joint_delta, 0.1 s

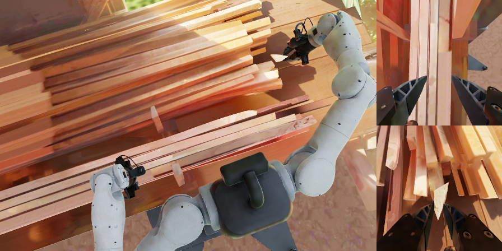R joints -151 41 103 -53 74 -23 68, 467 -413 189, 9 46 -88, 99 -16 2, 17. L joints 158 -31 -159 -138 0 18 -86, 206 329 200, 10 -19 -98, -99 -2 -10, 53. Camera -4 181 1514, 24 -8 -97, -33 -94 0

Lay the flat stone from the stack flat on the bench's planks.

R560449472513502545456487 L500500500500500500500501
